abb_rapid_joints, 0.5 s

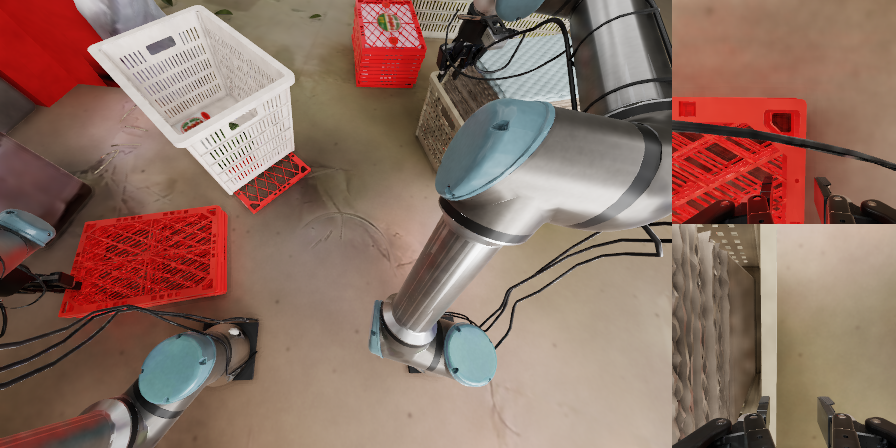R joints 73 -63 60 -94 -86 -30, 729 -369 323, 13 3 -99, -21 98 0, 43. L joints 141 -85 123 -127 -92 42, 180 715 84, 1 -4 -100, -16 99 -4, 38. Camera 64 -2 756, 40 -4 -91, -3 -100 3
T_ROB_R: MoveAbsJ [72.5,-62.6,59.6,-93.6,-86.3,-29.6], vmax, fine, tool0;
T_ROB_R: g_MoveTo 43.0;
T_ROB_L: MoveAbsJ [141.1,-84.5,123.1,-127.1,-91.7,42.0], vmax, fine, tool0;
T_ROB_L: g_MoveTo 37.7;

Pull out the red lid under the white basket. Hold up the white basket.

T_ROB_R: MoveAbsJ [77.6,-66.0,64.6,-95.5,-86.8,-24.4], vmax, fine, tool0;
T_ROB_R: g_MoveTo 42.5;
T_ROB_L: MoveAbsJ [139.2,-91.5,119.5,-117.0,-93.2,44.3], vmax, fine, tool0;
T_ROB_L: g_MoveTo 38.2;
